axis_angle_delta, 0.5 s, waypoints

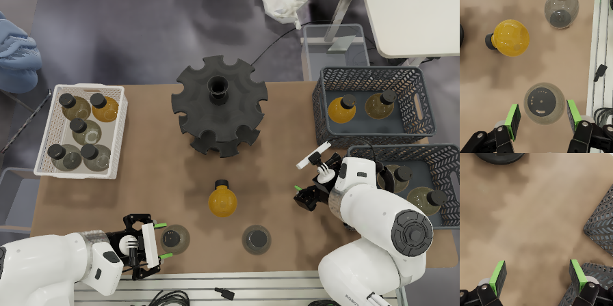R 473 -221 109, 46 18 -87, 60 -78 15, 85. L 321 156 111, 15 -59 -79, -97 -25 0, 64. Camera 292 -5 862, 32 0 -95, -1 -100 0

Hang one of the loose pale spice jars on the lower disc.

left position: 0.5 -1.2 -1.2; rotation: 1.00 0.02 -0.08 0.2; gripper: 3.2
